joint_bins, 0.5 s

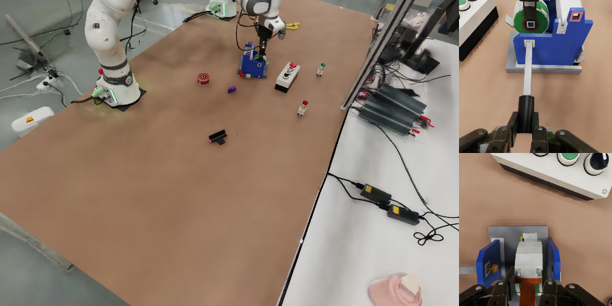R joints 43 40 6 -85 -4 125 30, 479 4 111, 1 -1 -100, 36 -93 1, 35. L joints -60 10 19 -143 -99 161 123, 409 192 95, 19 -55 -81, -94 -35 2, 20. Camera 859 -1163 863, -24 55 -80, 88 47 6

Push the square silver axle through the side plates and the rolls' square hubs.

128 128 128 128 128 128 128 0 128 128 128 128 128 128 128 1
